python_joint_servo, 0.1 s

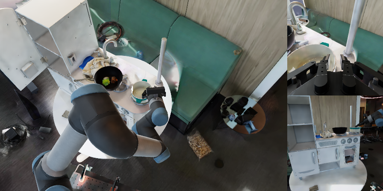R joints -220 -51 114 -189 -37 -48, 684 -141 541, 78 39 -49, 45 -89 0, 26. Camera 52 -321 1535, 49 18 -85, 35 -94 0
arm.servo_j([-3.840, -0.884, 1.983, -3.293, -0.638, -0.843])
arm.gripper.move(0.026)

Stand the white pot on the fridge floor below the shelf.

arm.gripper.move(0.000)
